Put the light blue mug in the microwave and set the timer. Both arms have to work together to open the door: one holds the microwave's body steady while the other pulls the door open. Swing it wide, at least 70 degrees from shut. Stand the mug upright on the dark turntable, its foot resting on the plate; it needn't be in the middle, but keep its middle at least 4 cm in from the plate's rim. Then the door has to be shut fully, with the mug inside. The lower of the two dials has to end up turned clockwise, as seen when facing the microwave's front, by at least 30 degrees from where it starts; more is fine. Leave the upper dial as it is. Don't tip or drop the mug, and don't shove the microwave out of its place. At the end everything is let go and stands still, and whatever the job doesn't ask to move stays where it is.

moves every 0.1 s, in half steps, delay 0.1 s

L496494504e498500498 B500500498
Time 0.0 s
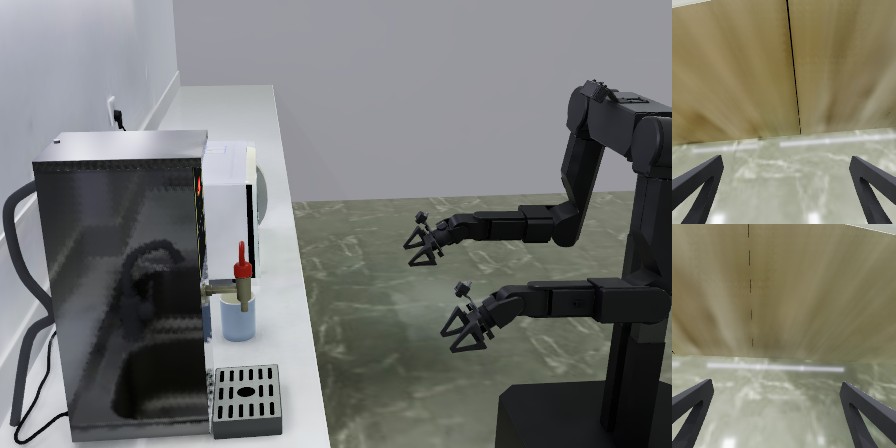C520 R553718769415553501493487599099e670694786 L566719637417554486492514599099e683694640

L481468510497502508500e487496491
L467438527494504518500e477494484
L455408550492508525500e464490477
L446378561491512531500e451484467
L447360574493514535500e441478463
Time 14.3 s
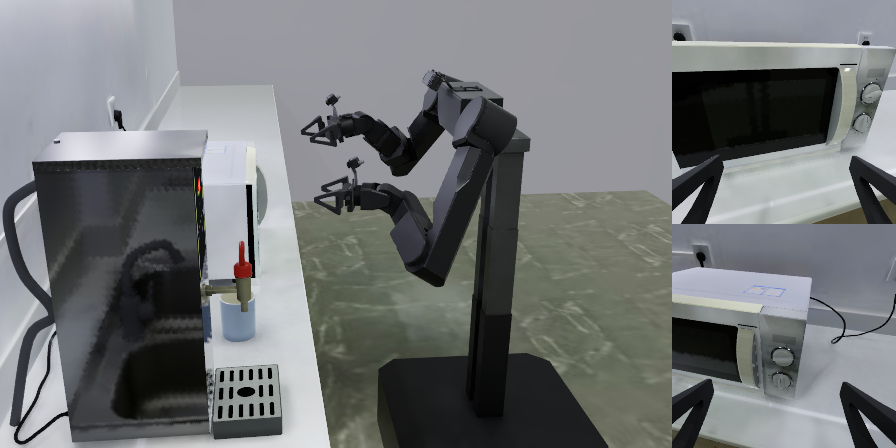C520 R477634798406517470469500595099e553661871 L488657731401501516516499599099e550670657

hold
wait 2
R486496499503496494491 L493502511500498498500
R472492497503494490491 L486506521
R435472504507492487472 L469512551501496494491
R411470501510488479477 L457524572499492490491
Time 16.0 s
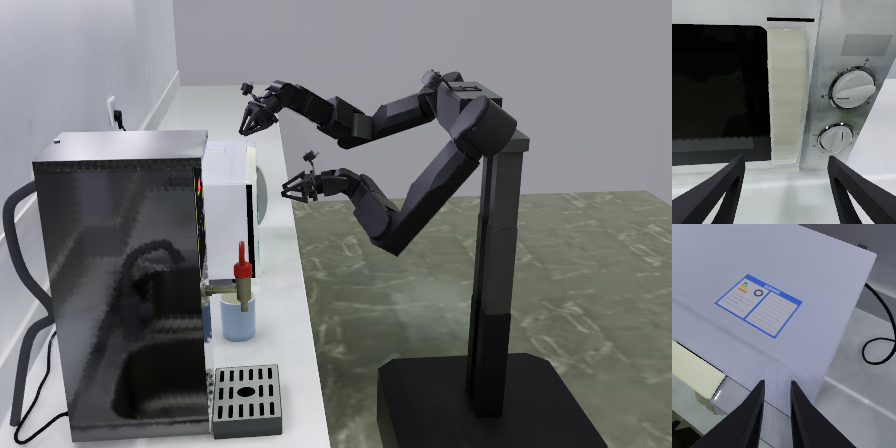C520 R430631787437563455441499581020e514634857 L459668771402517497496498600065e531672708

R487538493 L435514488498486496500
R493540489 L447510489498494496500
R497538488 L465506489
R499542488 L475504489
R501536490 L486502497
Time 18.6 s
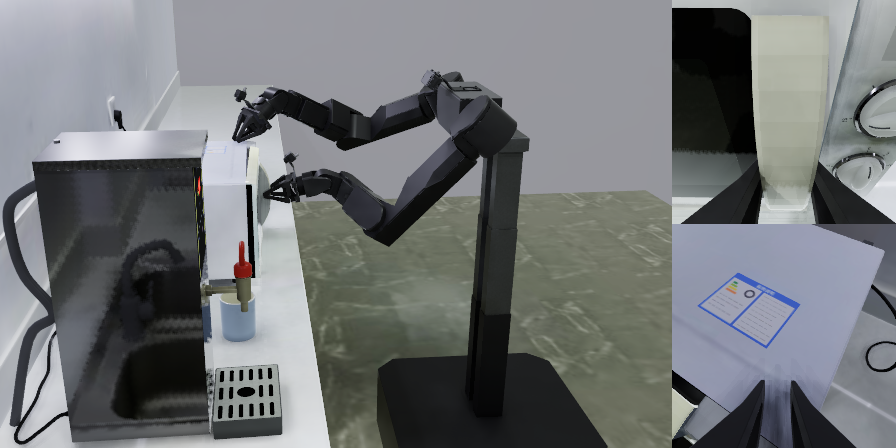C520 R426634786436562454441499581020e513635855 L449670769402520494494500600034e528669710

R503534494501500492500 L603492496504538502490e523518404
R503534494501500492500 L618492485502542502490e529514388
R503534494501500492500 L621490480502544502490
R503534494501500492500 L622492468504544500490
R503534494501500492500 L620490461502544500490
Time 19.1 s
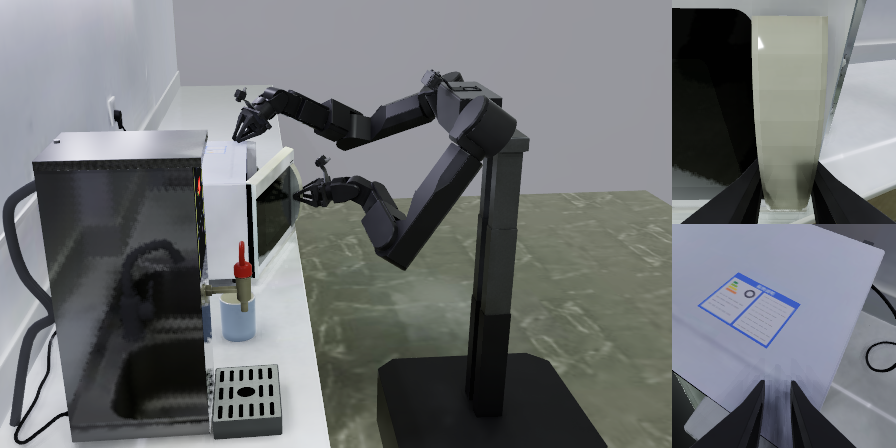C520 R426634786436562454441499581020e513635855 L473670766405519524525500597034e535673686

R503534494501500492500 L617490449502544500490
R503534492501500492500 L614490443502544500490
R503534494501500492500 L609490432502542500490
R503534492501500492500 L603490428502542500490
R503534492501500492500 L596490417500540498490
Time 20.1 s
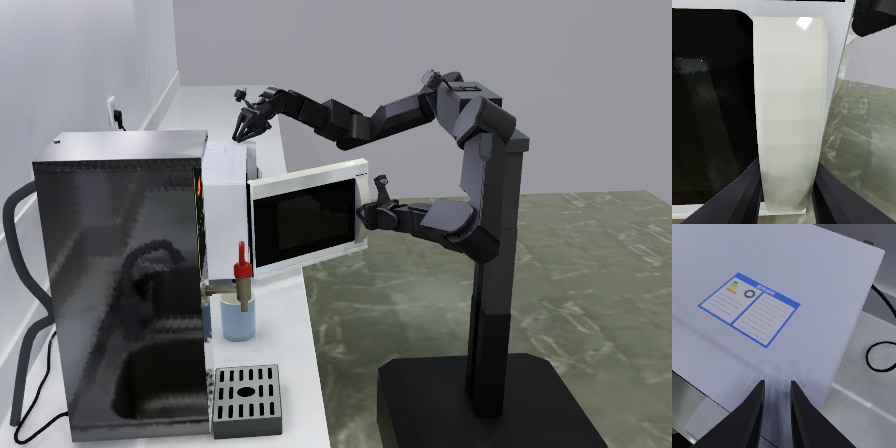C520 R426634786436562454441499581020e513635855 L520670730447517583584499554035e571637623

R503534494501500492500 L540496401496534500490
R503534494501500492500 L531496411498530500490
R503534492501500492500 L518496437498520502490
R503534492501500492500 L508496459498510502490
R503534492501500492500 L504494478
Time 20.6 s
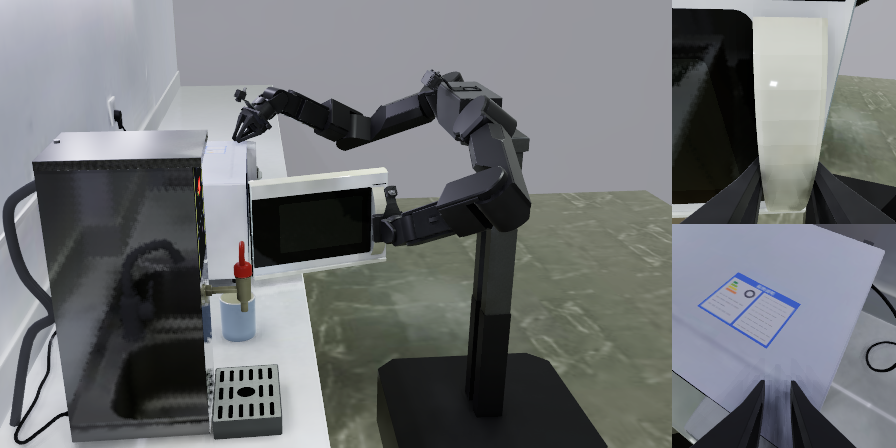C520 R426634786436562454441499581020e513635855 L529670710471518594595499530035e582616616

R503534492501500492500 L501494492
R503534492501498492500 L500494498
R503534492501500492500 L500494498
R503534494501500492500 L500494496
R503534492501498492500 L500494496
R503534492501500492500 L500494498
R503534494501500492500 L500494498
R503534492501500492500 L500494500
R503534494501500492500 L500496500
R503534492501498492500 L500496500
R503534492501500492500 L500496500
R503534494501500492500 L500496500
R503534492501500492500 L500496502
R503534494501500492500 L500496502
R503534492501498492500 L500496502
R503534492501500492500 L500496502502502500526
R503534494501500492500 L500496502502502500526
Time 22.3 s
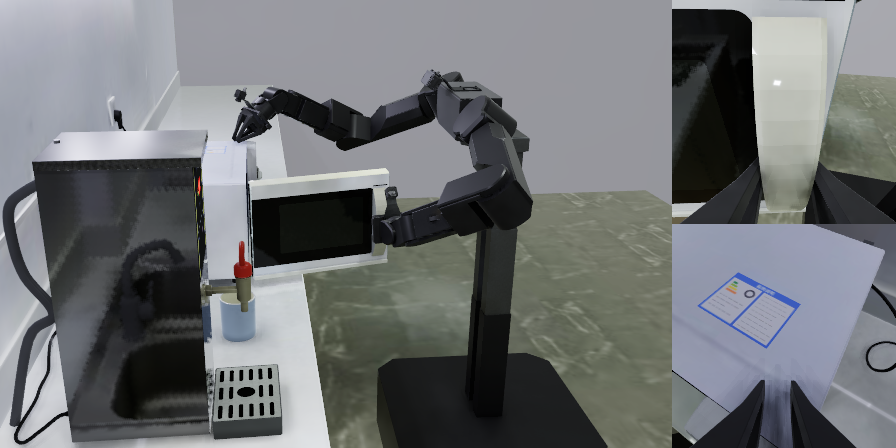C520 R426634786436562454441499581020e513635855 L529670708473518594596499528035e582615616

R505534492501500492500 L500498502500500500523
R503534494501500492500 L498508498498498498505
R503534492501498492500 L500508498
R503534492501500492500 L500508496
R503534494501500492500 L500508496
R503526492501500492500 L504506482
R503518492501500494500 L509504467
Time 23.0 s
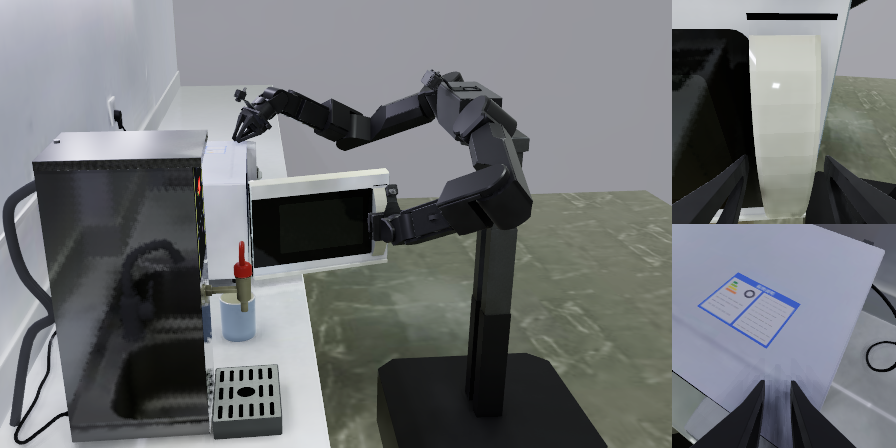C520 R426634786436562454441499581020e513635855 L529668709474516595596500527059e583614616

R505496492501498494500 L506510434496494498500
R507476491501498494500 L506514414494490497500
R515456489498496500500 L483518422492478495500
R526442482493492505500 L468522439495468493500
R545436474489486513500 L462522458497466492500
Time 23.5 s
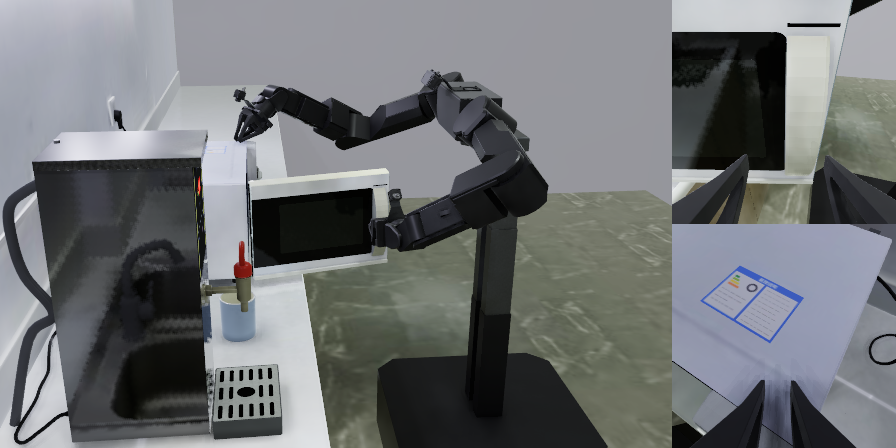C520 R428634786440566454440501580020e512634855 L528667695465517592593500536059e589607615

R559434474486482519500 L462526462497464488500
R570452481486482519500 L460520462497464492495
R576478481486482515500e535520536 L463522466497466492495
R581484476487480513500e535522532 L465520470497466490500
R583476478488480515500 L465520472499466490500
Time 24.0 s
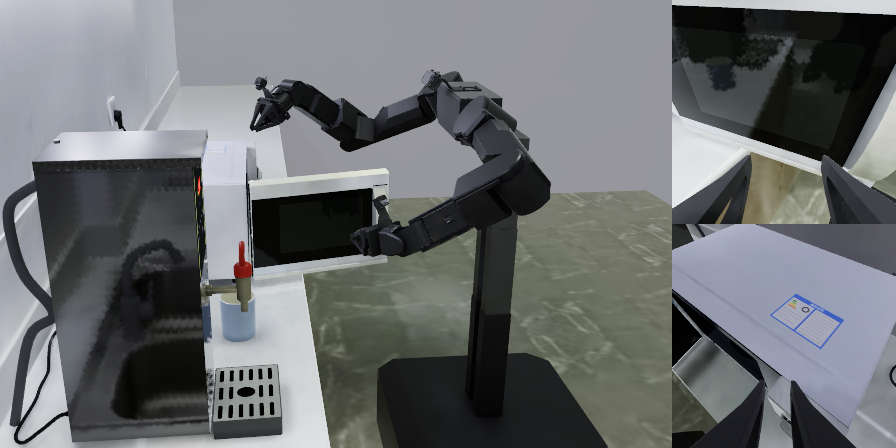C520 R442624779441552439429503571020e517637859 L514670684436521574575496566054e590607615

R581470476485480515500 L466516481501468492500
R581474478486480515500 L464516482501468492500
R577478475486480515500 L463514488501470492495
R573480473487480513500 L460512494503470494495
R566484466489478509511 L458508494502470496500
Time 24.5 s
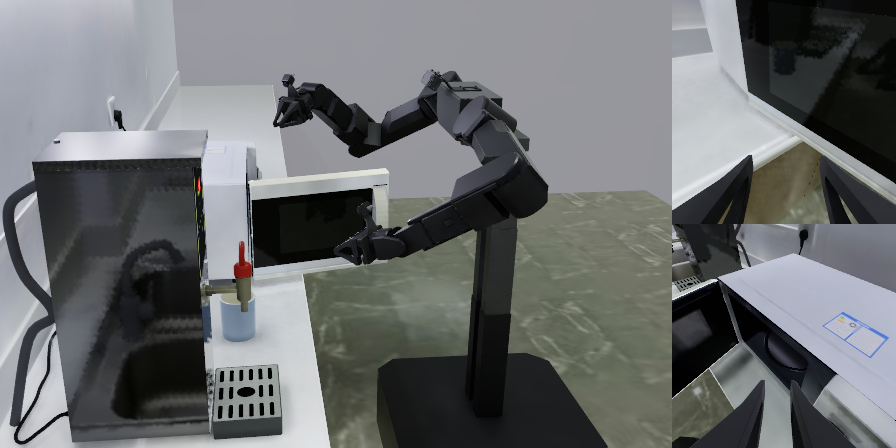C520 R460620772447538424418502558020e523643863 L502674673416528547547495588051e588609615

R560486464489476507511 L457508492503470494500
R550486459487476505516 L455506492504470496500
R547492452488474503511 L451502491502470498500
R548492444488474503516 L449502491502470496495
R545494448490474501512 L448498493502470498495
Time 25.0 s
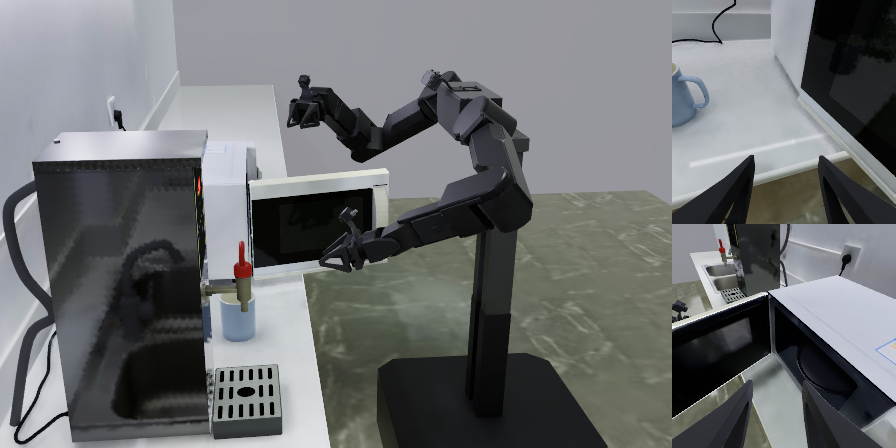C520 R472618763462529412408502540041e524647861 L491678665408535517516494599048e582617616

R549496447490472501516 L443492488502468500500
R545498448490474501512 L443496488502468500500
R545500448490474499516 L441498486500468500500
R539502450490476499511 L440502480500466498500
R539502450488476499516 L440502474500464498495
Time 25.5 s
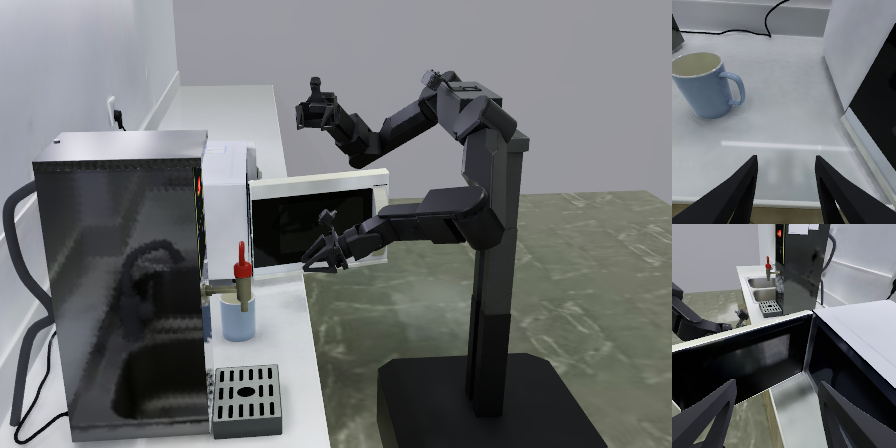C520 R483617751482521404402501518066e521650854 L480680660409539487484495599045e571629621

R539502450488474499512 L438502472500464498495
R539502450490474497516 L438502474500464498500
R535500451490476497511 L438502472500464498500
R535496455492478499513 L440504472500466498500
R530496461492482499509 L445504468498464498500
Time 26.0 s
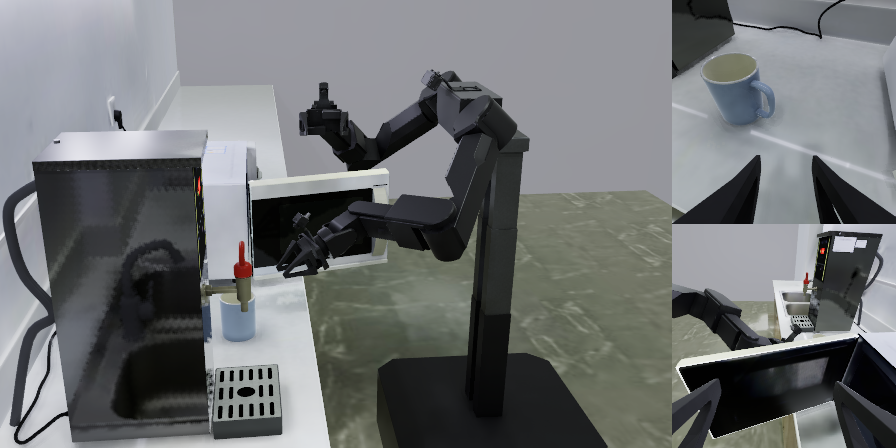C520 R493618739504513401400500496090e517654846 L467682652420542459453498588040e557638629

R521494472494486499508 L456504476498472498500
R512494481496492500500 L467502487500482500500
R503492490 L483500486500490500500
R500492496 L491498493
R500492496 L494496497
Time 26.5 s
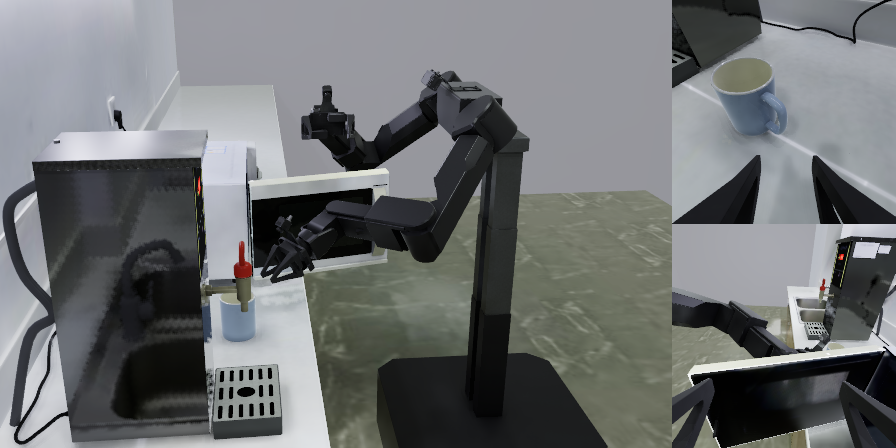C520 R497618734512510401401500488099e516655841 L461683648429543445439500579040e548641636

R500494496 L494496499
R500492496 L494496499
R500492496 L496496500
R502494498 L496498502
R502494500 L496500504
R502496500
R500496500
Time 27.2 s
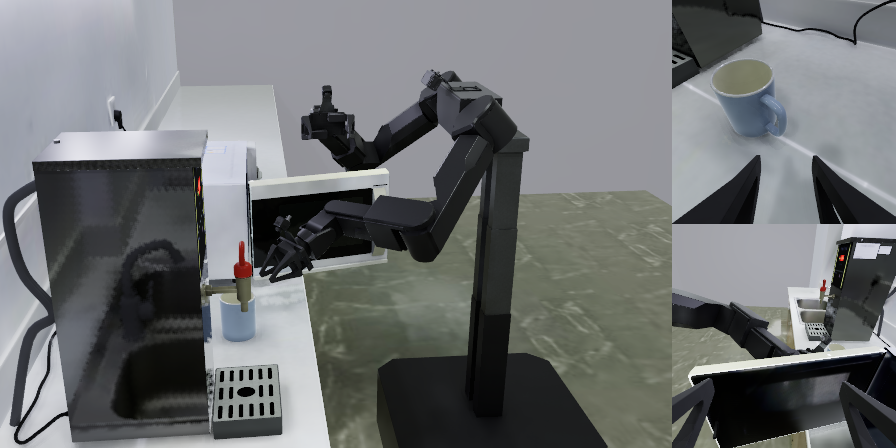C520 R497618734512509401401500488099e516655841 L460683648429543445439500579040e547641636

hold
hold
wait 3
L491508491
L480516482
L467528465498496500500
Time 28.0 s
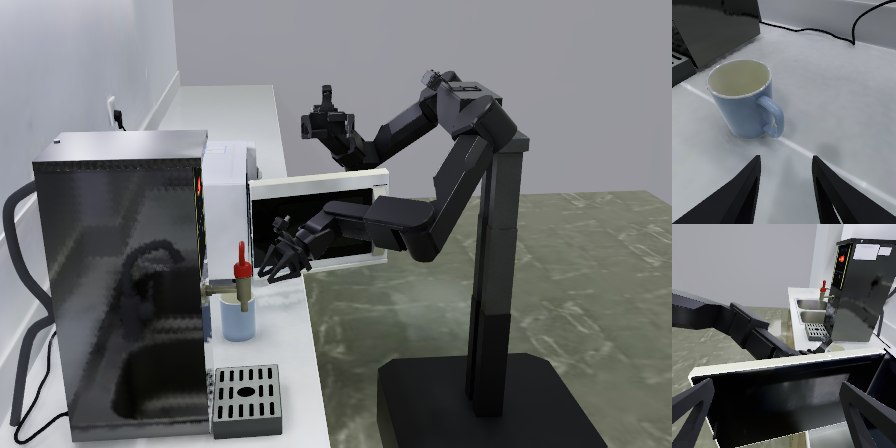C520 R497617734512509401401500488099e516655841 L458683647428543445439499579040e547642636

L458536456498494500500
L460534454498494498500
L466528456498494498500
L473516463
L483514472
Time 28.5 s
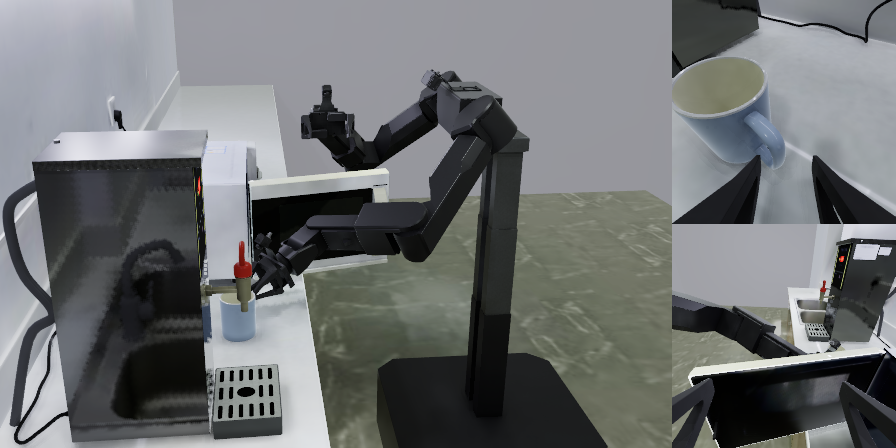C520 R497617734512509401401500488099e516655841 L449691640429544444438499578040e543643639

L491508485
L499502492
hold
hold
hold
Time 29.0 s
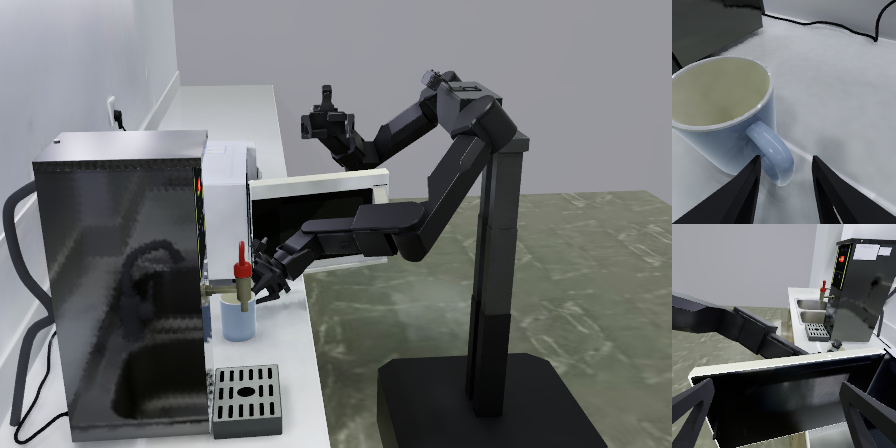C520 R497617734512509401401500488099e516655841 L447692637430544443437499577040e542643640

hold
hold
hold
L500500502500500500460
L500500502500500500460
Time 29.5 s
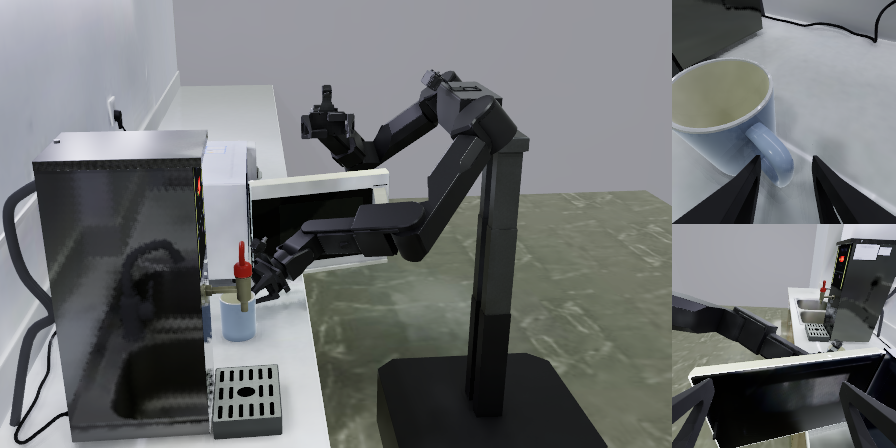C520 R497617734512509401401500488099e516655841 L447692637430543443437500577032e542643641

L500500502500502500476
L500500502500502500489
L500500500500500500489
L500500498500500500489
L502492500
L502486500
R500500498 L506468501500504500490
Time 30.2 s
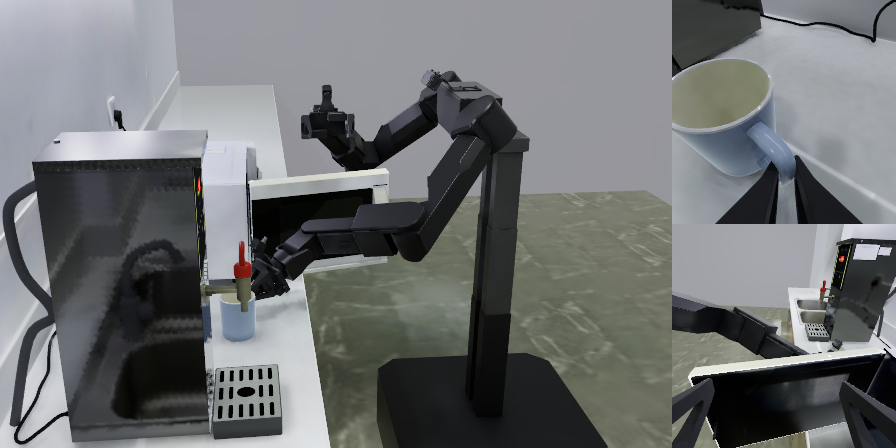C520 R497617734512509401401500488099e516655841 L447692637430544444437500578012e543643640

L510450505500508502490
L520434504498518504490
R500500498 L528426501495526506490
L538426504495534506490
R500500496 L541434510498538504490
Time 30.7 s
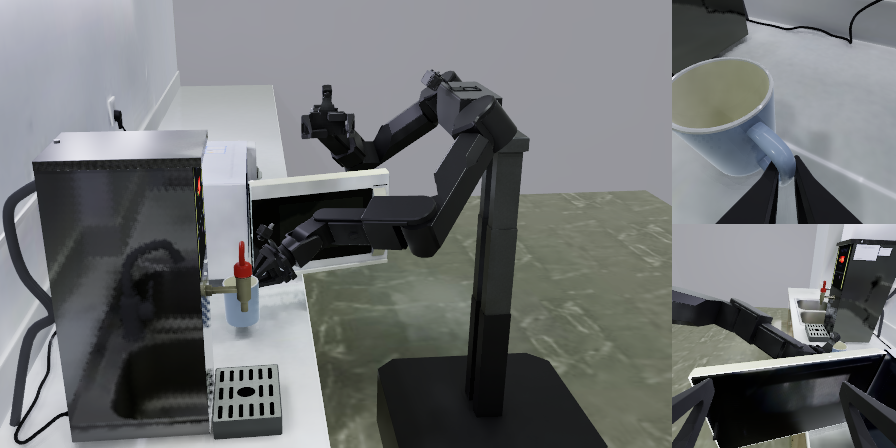C520 R497617734512509401401500488099e515655840 L452683640423546455448498586012e549636633

R503502494 L545436512498538504490
R503502494 L545436510496538504490
R500502496 L545436510496538504490
R500502496 L546436506498536504490
R501502494 L546436506498536504490
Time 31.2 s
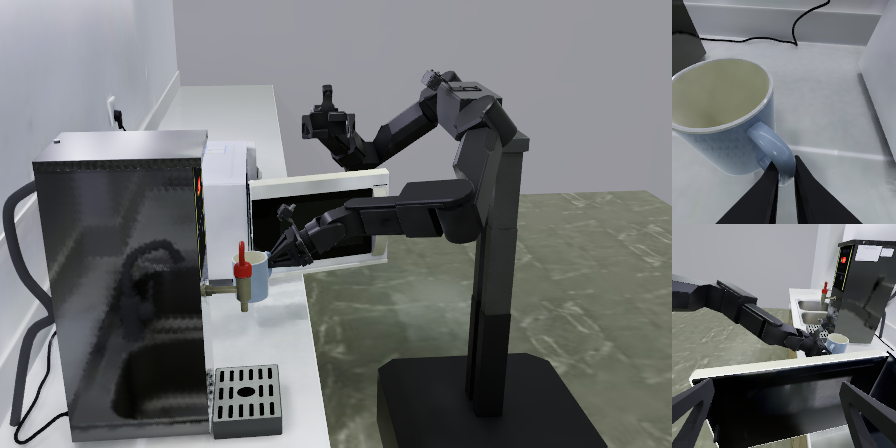C520 R498617733513509401401500487099e515655840 L462671644412545485482498598012e566622621

R501502494 L546436504498534504490
R498502496 L546436502498534504490
R498502496 L546436502498534504490
R498502496 L542434498498532504490
R499502494 L540432498497532506490
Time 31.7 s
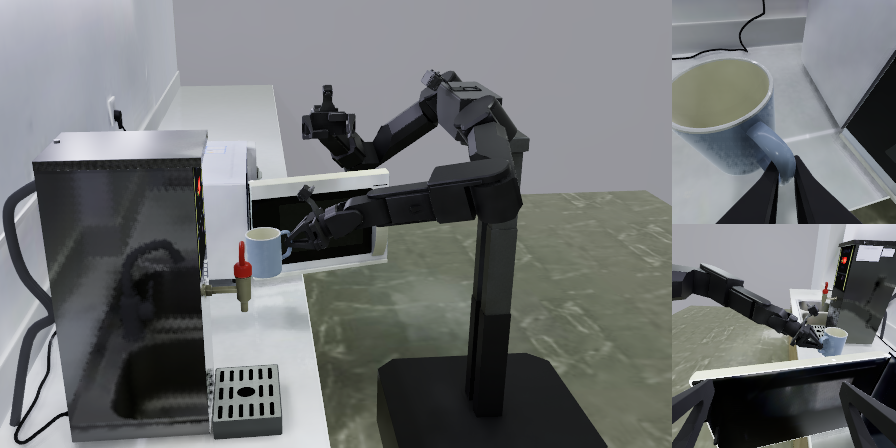C520 R498617732513508401401501487099e515656839 L474660649413546517518497598012e582609616

R499502494 L536430498497532508490
R499502494 L535432493497530506490
R498502496 L531436491497528506490
R498502496 L529436493499528508490
R498502496 L528438499499528506490
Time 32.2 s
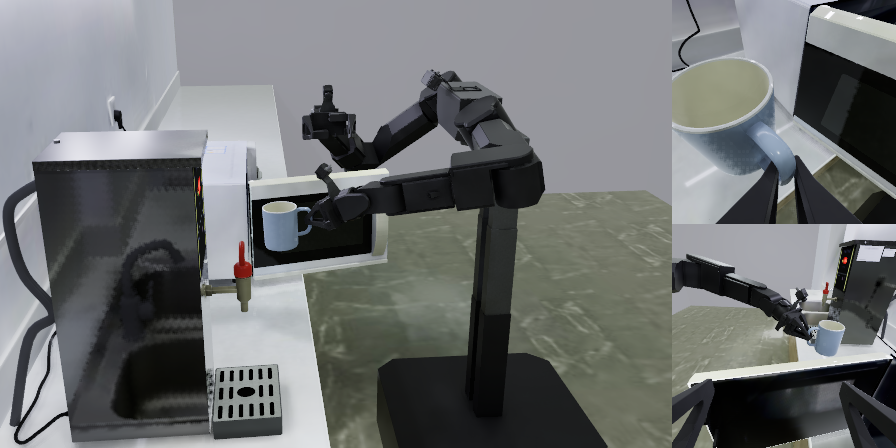C520 R498617731513508401401501487099e515656838 L485648656424545548552497585012e592602615

R499504494 L526438501497528506490
R499504494 L526436505499528508490
R499502494 L526436505501528506490
R498502496 L526440505502530504490
R498502496 L523438508503530506490
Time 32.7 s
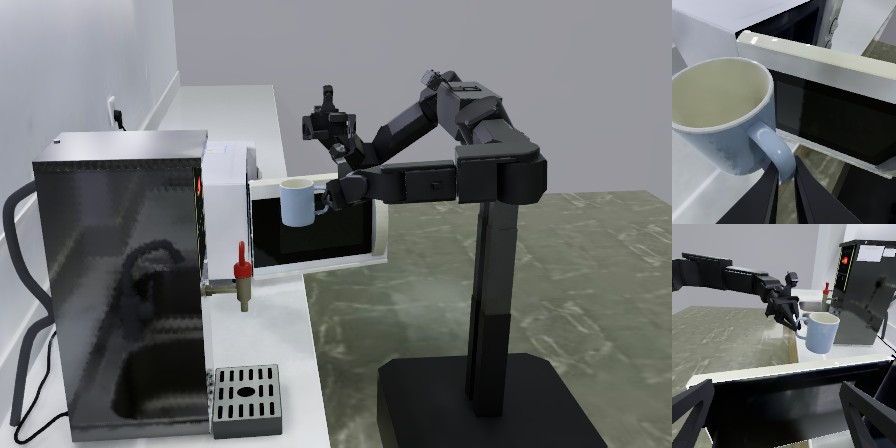C520 R498617730513508401401501487099e514656837 L496638661444546569577497564012e594600615

R499504494 L521438512503530508490
R499504494 L522442520503532506490
R499502494 L522442522504532504490
R496502496 L524442518503532506490
R496502496 L524446522503534506490
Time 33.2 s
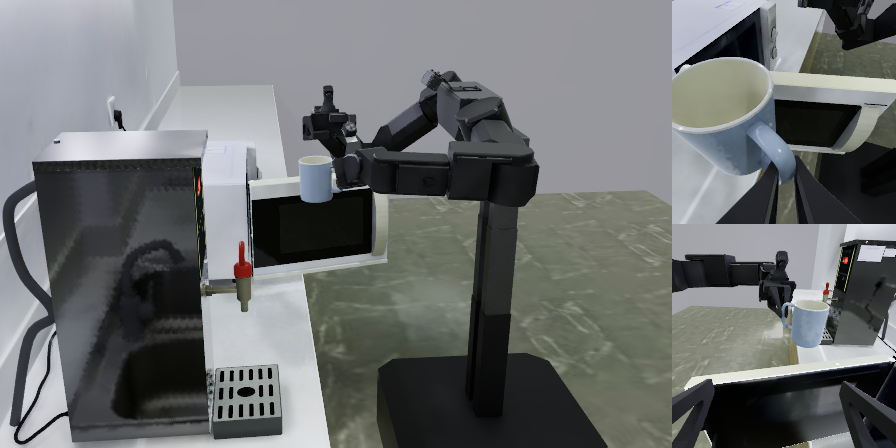C520 R498617729513508401401501487099e514656836 L505626667469545584593498536012e590601615

R498504496 L524456524502534502490
R498504496 L518468544502530500490
R498502496 L512474561502528502490
R498502496 L511478590504530500490
R498502496 L509484613504530500490
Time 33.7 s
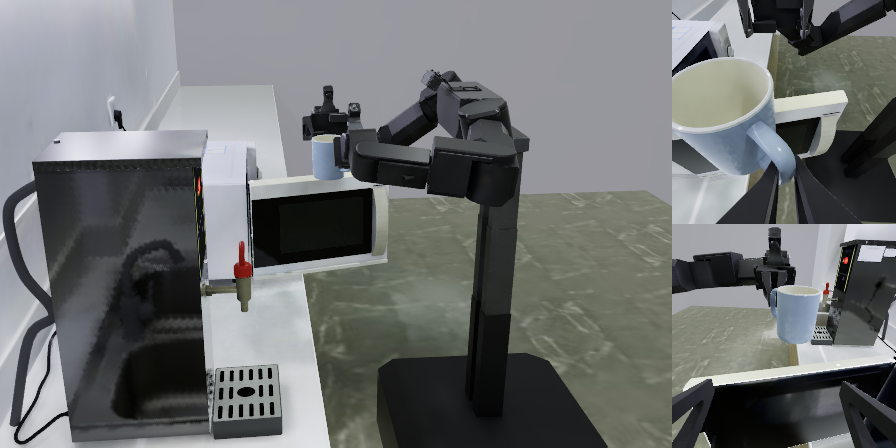C520 R498617728513508401401501487099e514656836 L510617676492544589599499510011e581602616

R498504496 L509490611502528500490
R498504496 L510492601500526502490
R498504498 L507488571502518502490
R498502498 L507488549504512502490
R496502498 L506490521502506502490
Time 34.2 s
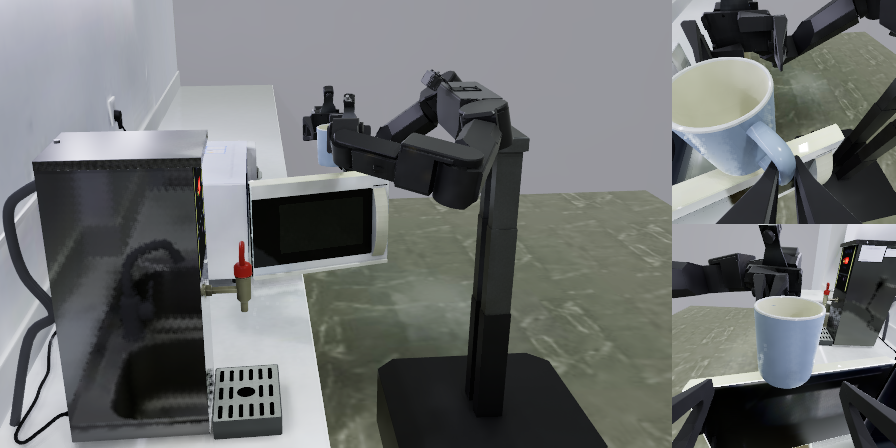C520 R499617728513508401401501487099e514656835 L510617699509544590600498492011e567604619

R498502498 L505488507
L504486504
L503488506
L504490504
L504490504
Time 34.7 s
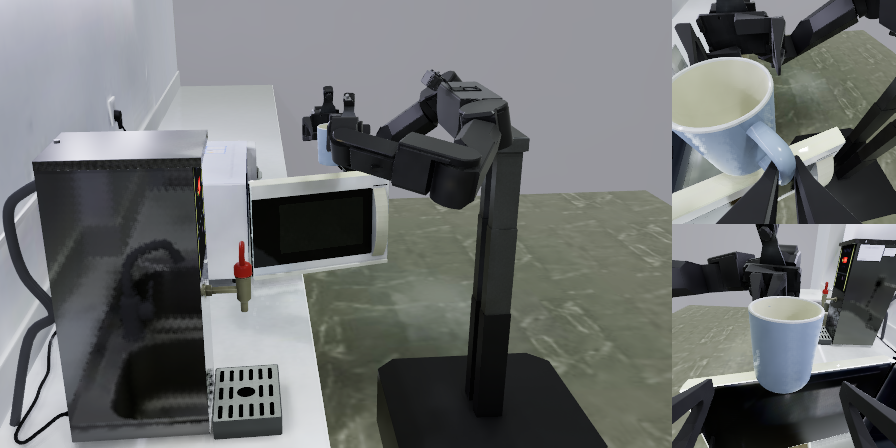C520 R498617728513509401401500487099e514656835 L510617700509544589600498491011e565604619

L504490504
L504494504
L502496502
hold
hold
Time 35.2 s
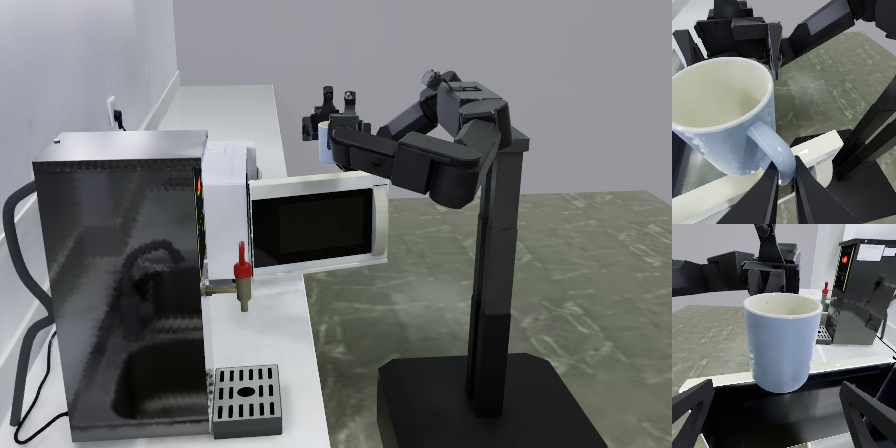C520 R498617728513509401401500487099e513656834 L511616701510543590599498490011e565604619

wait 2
R502500484
R503502468
R507500444
R505502432
R505502430
R504502434
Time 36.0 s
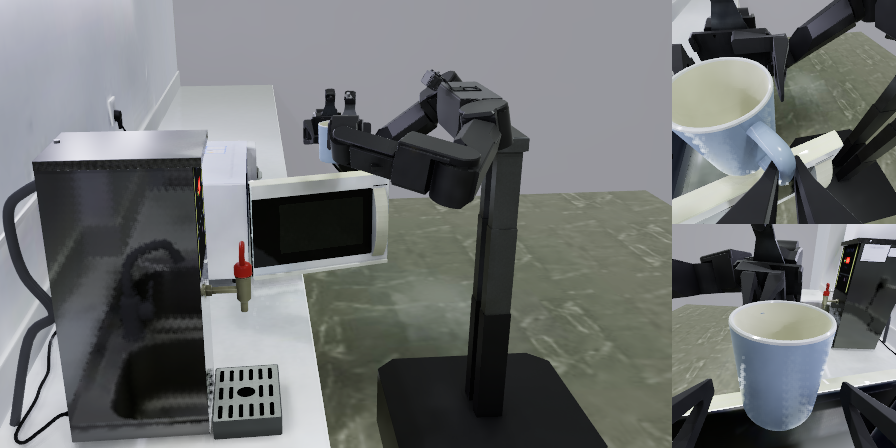C520 R500617716512509401401499487099e511657826 L511615701510543590599498490011e565604619

R498504460
R498504480
R492504495
R494504499
R496502500500500498460
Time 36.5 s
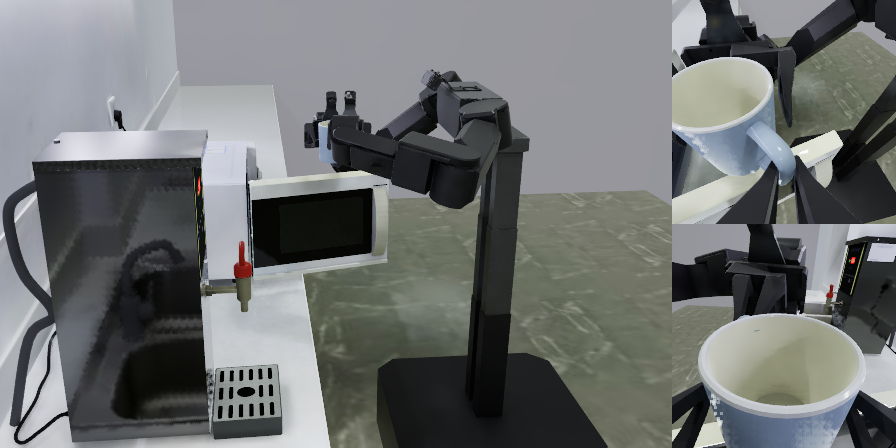C520 R501617708513509401401500487099e509657818 L511615700510543590599499490011e565604619

R496502500500500498460
R496500500500500498460
R496502500500500498460
R496502500500500500460
R496502500500500498460
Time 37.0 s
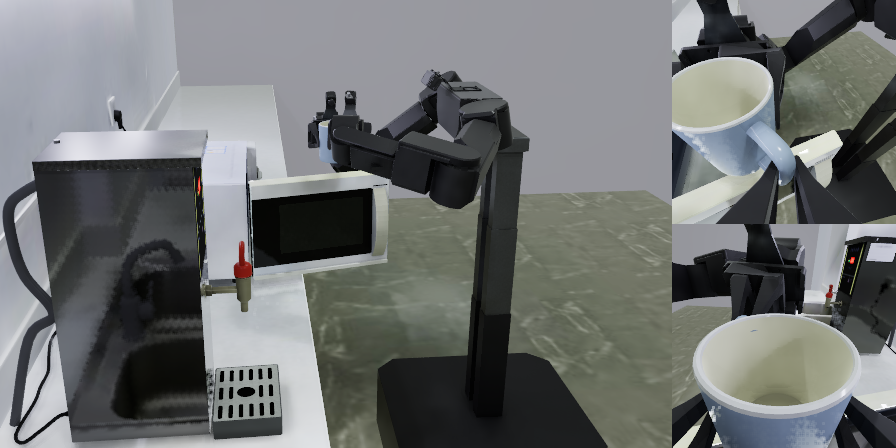C520 R500617708513509401401500487077e509657818 L511615700510543590599499489011e565604619

hold
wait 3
L500500500500500500527
L500500500500500500527
L500502500500500500521
R508492503 L500508500
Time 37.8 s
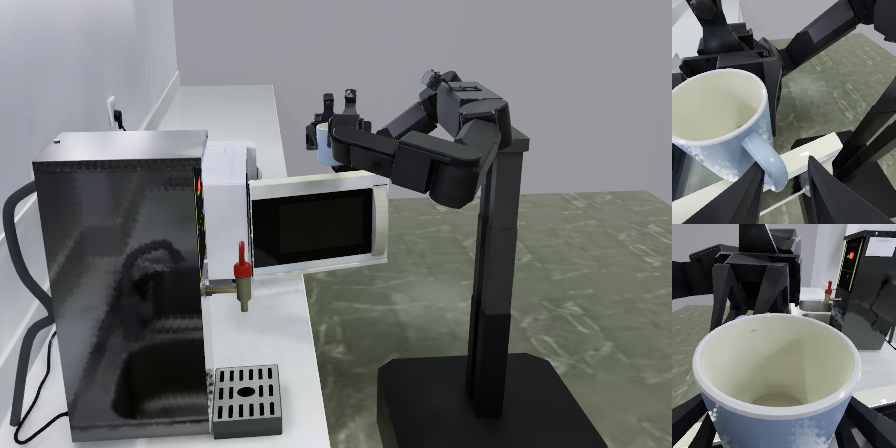C520 R499619708512510401401501488077e509656818 L511614701510542590599499490035e565604619

R508492503 L500508500
R510494503 L500508500
R510494501 L500506500
R509494513 L500498484
R506496523 L497490470
R498500542500506502490 L489484445500492498500
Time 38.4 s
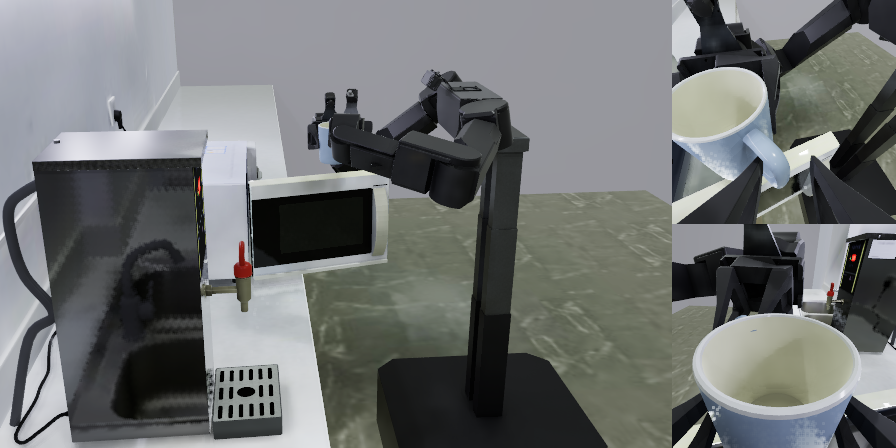C520 R501618708514509401401501486077e509657819 L512614700512542590599500487036e566603619

R488506559500514502490 L485480426500486498500
R482508565500526500490 L487500432502474498494
R480514558500534500490 L489522453502464500494
R487512555500536502490 L503534470506464499489
R489508553498536502490 L514540481506464499493
